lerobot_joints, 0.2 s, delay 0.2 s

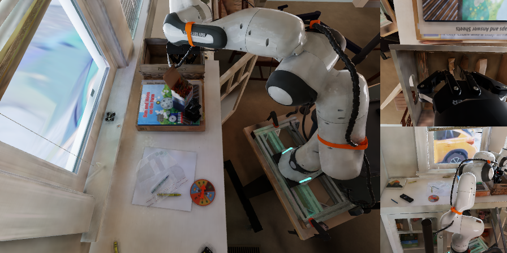R joints -40 33 -27 -80 19 107 40, 363 -594 51, 3 8 -100, 94 -34 0, 31. Camera 555 57 744, -15 -42 -89, -94 33 0
{"j1.pos": -39.8, "j2.pos": 33.4, "j3.pos": -27.0, "j4.pos": -79.5, "j5.pos": 19.3, "j6.pos": 106.6, "j7.pos": 39.9, "grip.pos": 35}

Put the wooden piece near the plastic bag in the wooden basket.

{"j1.pos": -42.2, "j2.pos": 31.1, "j3.pos": -28.2, "j4.pos": -67.7, "j5.pos": 17.1, "j6.pos": 92.9, "j7.pos": 41.0, "grip.pos": 39}
